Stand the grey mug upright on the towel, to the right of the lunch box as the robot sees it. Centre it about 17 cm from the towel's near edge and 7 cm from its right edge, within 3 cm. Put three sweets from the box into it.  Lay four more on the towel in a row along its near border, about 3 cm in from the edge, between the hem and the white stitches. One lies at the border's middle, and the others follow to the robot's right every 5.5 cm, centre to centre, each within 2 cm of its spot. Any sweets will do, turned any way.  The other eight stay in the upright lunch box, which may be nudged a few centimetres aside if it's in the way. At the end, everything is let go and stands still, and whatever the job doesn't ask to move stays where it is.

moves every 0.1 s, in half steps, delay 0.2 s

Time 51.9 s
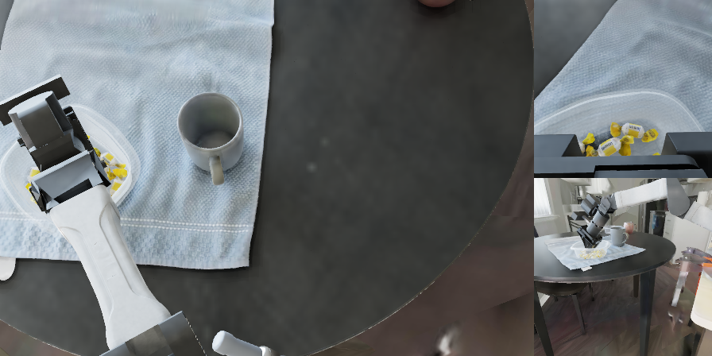C569 R429748351469577555587500549025

hold
hold
R499502498500500500494
R499502498500500500494
hold
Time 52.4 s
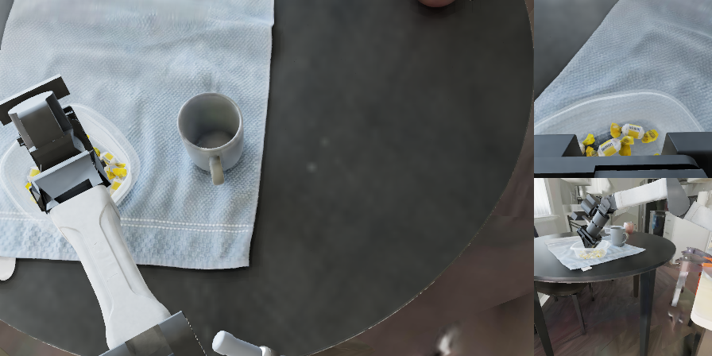C569 R428748351468577556587500549025

R503502497
R505502496
R503502497
R503502495
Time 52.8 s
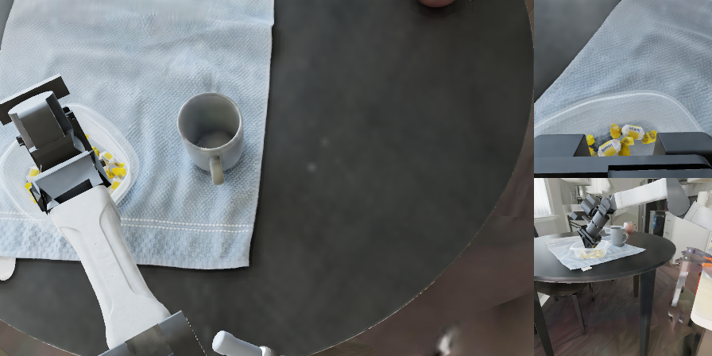C569 R428748351468576556587500549018

R505502493497502497481
R505502493497502497481
R505502493496500498488
R505502493496500498488
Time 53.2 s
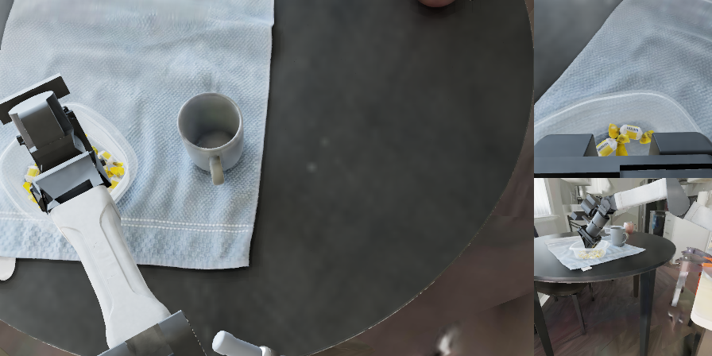C569 R428748352467576557587500549012

R505502493496500498488
R503496495
R503492497499500498490
R503460497501500502490
